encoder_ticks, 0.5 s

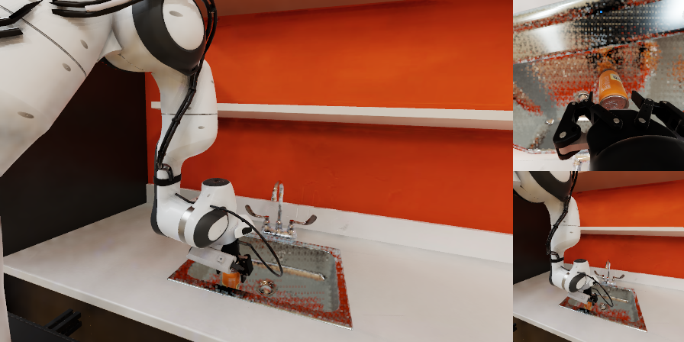R joints -20 31 2 -142 -6 189 -6, 500 -143 -46, 26 -5 -96, 17 99 0, 88. Camera -101 -364 414, 95 25 -17, 26 -96 6
1821,2399,2071,436,1982,4201,1975,88

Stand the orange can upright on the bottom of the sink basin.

1727,2203,2166,361,1994,4074,1968,88
